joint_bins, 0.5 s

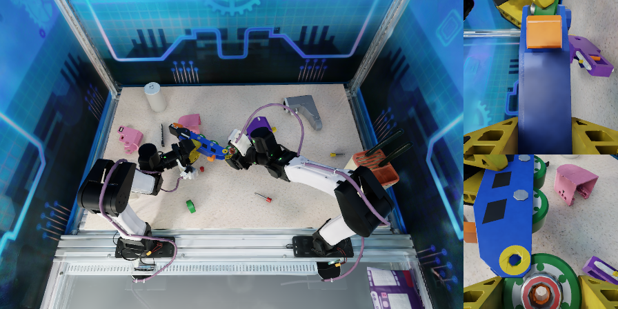R joints 40 87 48 5 -14 -14, 305 3 145, 45 71 -54, 86 -51 6, 49. L joints -8 96 21 69 52 93, 322 124 145, 49 -87 -7, -5 6 -100, 33. Camera -164 -8 951, 49 1 -87, 0 -100 -2

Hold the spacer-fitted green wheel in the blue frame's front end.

129 132 148 97 129 126 101 128 127 128 125 127 128 52
